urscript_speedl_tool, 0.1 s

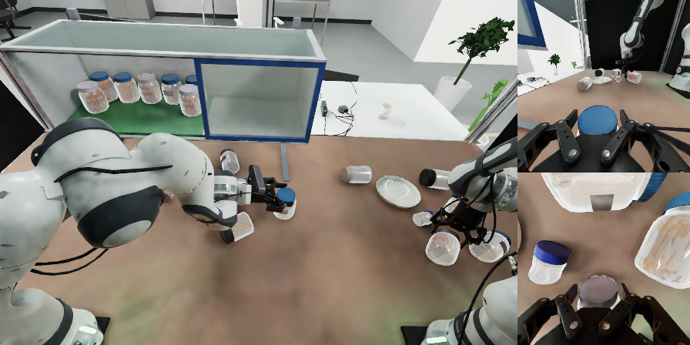R 713 787 461, -12 97 -21, 74 -5 -67, 88. L 139 712 598, 95 25 18, 18 0 -98, 87. Camera 822, 2 71 71, 100 -3 0

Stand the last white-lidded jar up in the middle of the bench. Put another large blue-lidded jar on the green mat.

speedl(in_tool([0.000, 0.000, 0.000, 0.00, 0.00, 0.00]), a=5) # right
rq_move(0) # right
speedl(in_tool([-0.004, 0.000, -0.002, 0.00, 0.00, 0.00]), a=5) # left
rq_move(1) # left
